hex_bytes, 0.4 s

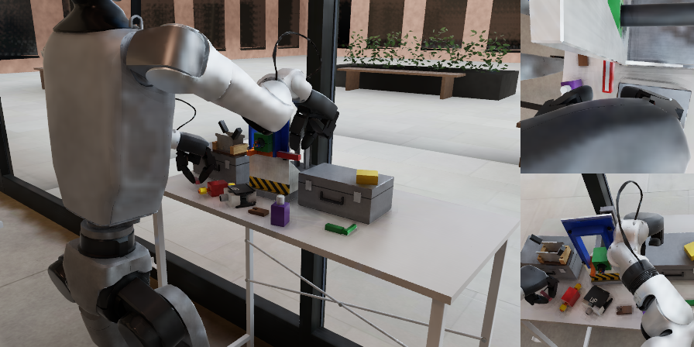R 89 237 955, -31 95 -1, 55 18 81, 31, tips -25 67 129, -26 107 126, -56 47 56. L -160 356 1080, 5 99 -9, 97 -3 23, 9, tips 9 71 122, 6 83 127, 44 34 51. Camera 381, 0 30 95, 100 0 0

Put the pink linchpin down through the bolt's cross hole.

800800800800800800B378008008008008008008008008007798847185C4395390FFF800800800800800800800800800
